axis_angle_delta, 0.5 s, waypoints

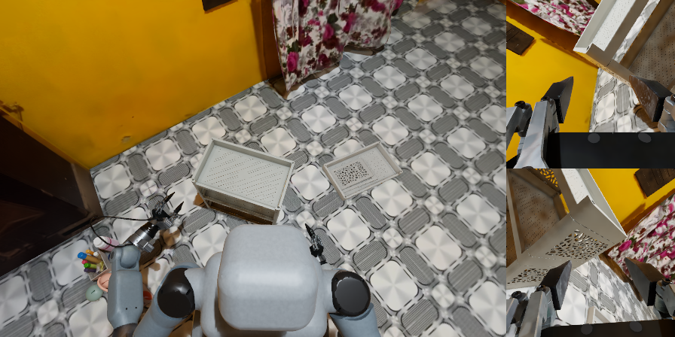R 222 -168 403, 91 36 -20, 36 -46 81, 63. L 350 366 405, 84 -53 -13, -40 -44 -80, 63. Camera 7 14 1444, 43 2 -90, 2 -100 -2

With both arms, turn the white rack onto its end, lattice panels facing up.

right position: 0.0 3.0 -1.0; rotation: -0.64 -0.67 0.37 9.5; gripper: 5.9
left position: 0.2 -1.6 -1.4; rotation: 0.50 -0.67 -0.55 11.3; gripper: 6.3
